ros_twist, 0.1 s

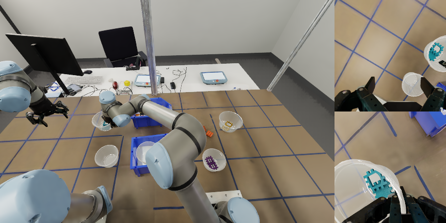R 530 277 151, 14 24 -96, -49 -83 -28, 7. L 425 472 348, 4 2 -100, 52 -85 0, 90. Camera -48 -67 901, 67 -4 -74, -6 -100 0

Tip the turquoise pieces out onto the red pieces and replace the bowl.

right_twist: {linear: {x: -0.001, y: -0.001, z: 0.060}, angular: {x: 0.00, y: 0.00, z: 0.00}}
right_gripper: {position: 0.007}
left_twist: {linear: {x: 0.000, y: 0.000, z: 0.000}, angular: {x: 0.00, y: 0.00, z: 0.00}}
left_gripper: {position: 0.090}
